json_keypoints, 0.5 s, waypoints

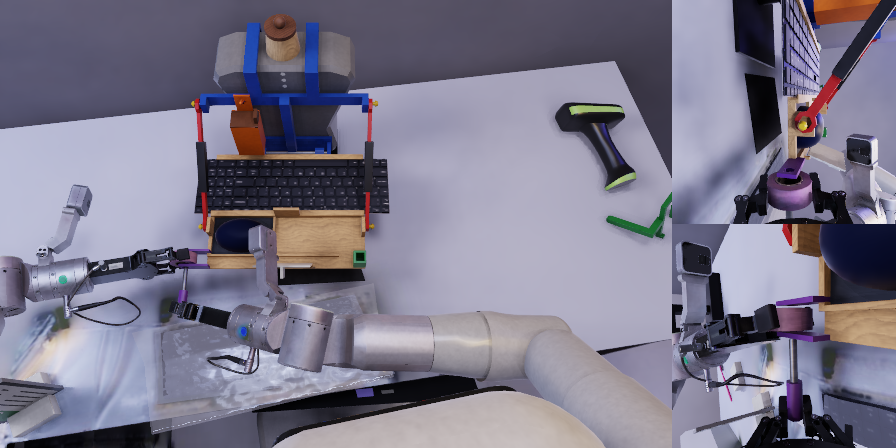R 343 238 99, 45 75 -48, -9 -50 -86, 14. L 426 231 105, 7 -96 -28, -6 -29 96, 40. Camera 124 29 848, 38 -9 -92, -22 -98 0
{"right": {"points": [289.2, 147.3, 157.0, 344.2, 246.0, 113.2, 341.2, 229.2, 84.3]}, "left": {"points": [418.1, 346.3, 138.7, 424.0, 222.9, 133.5, 427.8, 240.0, 76.4]}}

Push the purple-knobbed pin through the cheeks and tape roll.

{"right": {"points": [290.7, 146.7, 157.1, 345.3, 241.9, 107.6, 343.5, 231.9, 90.3]}, "left": {"points": [418.6, 342.9, 141.6, 425.1, 225.5, 115.6, 426.5, 231.5, 96.6]}}
